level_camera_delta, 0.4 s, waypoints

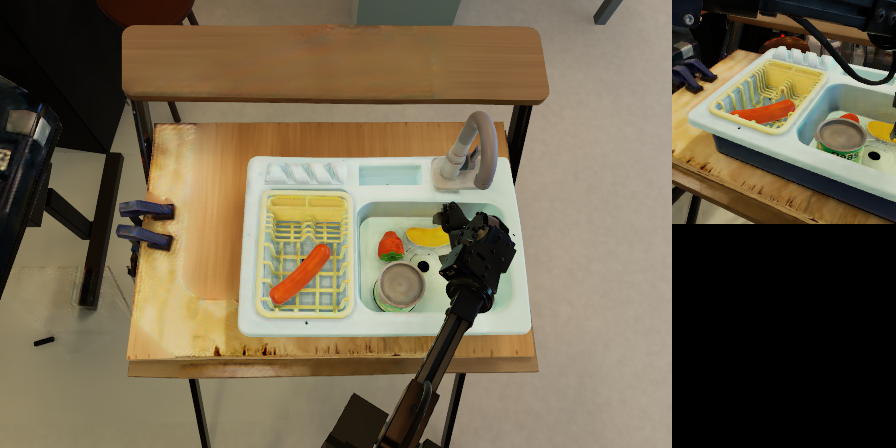R 179 710 237, -7 93 35, -21 -36 91, 45. Camera 766, 3 94 34, 100 -4 0

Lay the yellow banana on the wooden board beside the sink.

R498543516499501501494
